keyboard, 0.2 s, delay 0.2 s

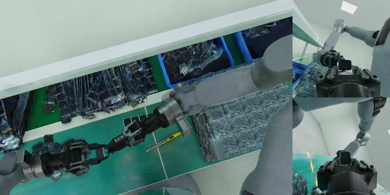R -109 851 68, -85 -8 -53, -10 -95 30, 28. L -123 853 61, 97 -18 18, 12 -31 -94, 36. Camera 1157, 0 97 26, 100 0 0

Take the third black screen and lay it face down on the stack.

R> x10 L> z16
